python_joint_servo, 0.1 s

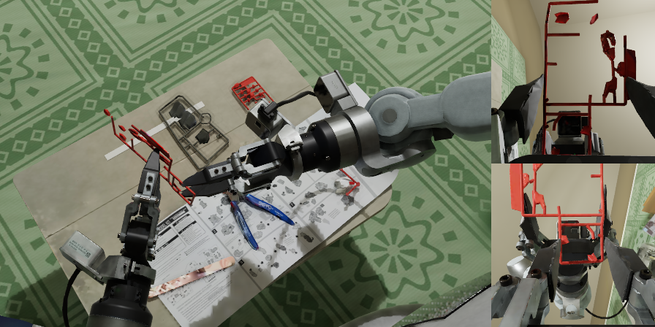R joints -17 39 -54 97 122 -19 -37, 379 67 219, 17 98 8, 14 5 -99, 38. L joints 12 -21 76 -116 -143 -28 45, 416 93 243, 76 -65 9, -17 -7 98, 71. Camera 52 183 950, 39 -23 -89, -51 -86 0
right.servo_j([-0.303, 0.687, -0.946, 1.696, 2.134, -0.325, -0.640])
right.gripper.move(0.038)
left.servo_j([0.208, -0.358, 1.327, -2.033, -2.502, -0.482, 0.794])
left.gripper.move(0.071)

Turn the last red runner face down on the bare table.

right.servo_j([-0.302, 0.686, -0.945, 1.697, 2.134, -0.326, -0.641])
right.gripper.move(0.000)
left.servo_j([0.209, -0.359, 1.328, -2.031, -2.502, -0.482, 0.796])
left.gripper.move(0.092)
